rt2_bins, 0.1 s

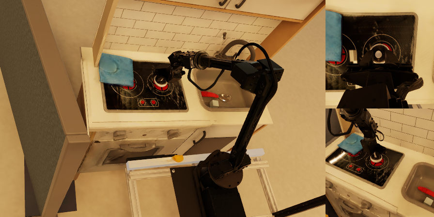R 342 71 110, 24 0 -97, 1 -100 0, 26. Camera -213 495 916, 44 -40 -80, -17 -92 36

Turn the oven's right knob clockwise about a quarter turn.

0 112 124 132 131 126 126 97
